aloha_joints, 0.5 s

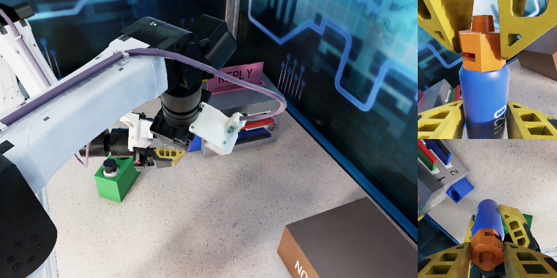R joints 30 102 107 -73 -17 79, 323 -60 240, 16 44 -88, -68 -60 -42, 26. L joints -57 104 42 62 -36 28, 331 -32 182, 93 -37 0, -33 -82 -47, 34. Camera 160 -514 658, 32 67 -67, 91 -41 3
[-1.001, 1.818, 0.731, 1.083, -0.629, 0.483, 0.36, 0.517, 1.776, 1.867, -1.276, -0.303, 1.385, 0.28]

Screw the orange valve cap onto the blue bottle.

[-1.001, 1.820, 0.730, 1.087, -0.617, 0.480, 0.00, 0.519, 1.801, 1.911, -1.316, -0.306, 1.877, 0.00]
